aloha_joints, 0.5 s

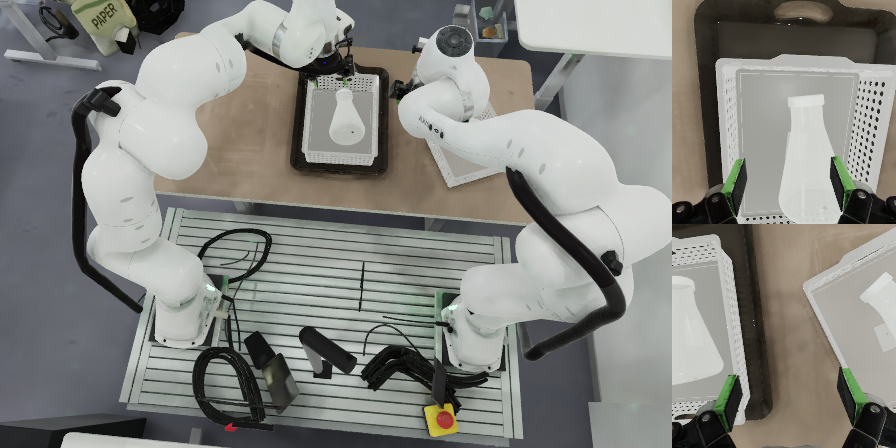R joints 6 -13 21 -134 -2 139 30, 499 -177 185, 32 4 -95, -1 -100 -5, 81. L joints -20 16 -12 -101 2 127 -37, 576 53 143, 13 -12 -98, 10 -99 13, 72. Camera -240 -9 1137, 37 1 -93, 8 -100 2
[-0.345, 0.285, -0.216, -1.762, 0.028, 2.213, -0.646, 0.88, 0.096, -0.226, 0.374, -2.330, -0.030, 2.424, 0.526, 0.99]

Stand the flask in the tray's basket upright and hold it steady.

[-0.362, 0.405, -0.216, -1.564, 0.026, 2.069, -0.662, 0.88, 0.094, -0.298, 0.351, -2.347, -0.021, 2.354, 0.487, 1.00]
